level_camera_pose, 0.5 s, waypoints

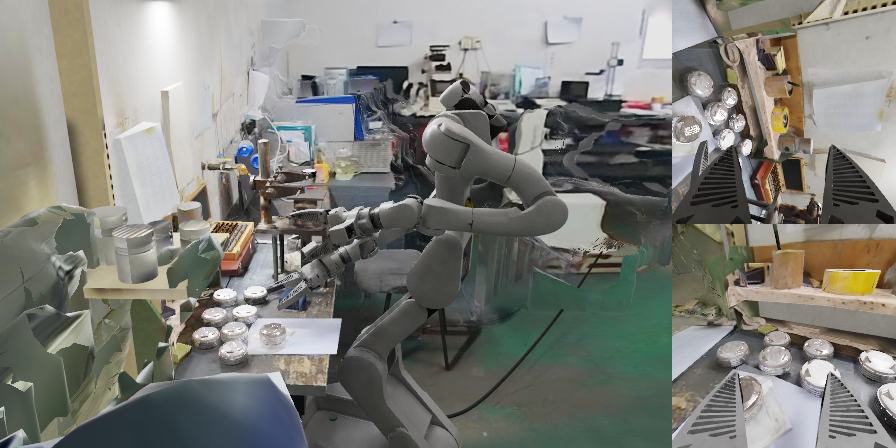R -191 869 1703, -84 43 -33, -36 1 93, 111. L -104 612 1567, -86 35 37, -32 -94 16, 119. Camera 974, 0 34 94, 100 0 0
R452717676416543467464501593111 L474653642414535537468406516119

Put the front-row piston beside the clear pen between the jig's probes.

R444726722426567495494500600112
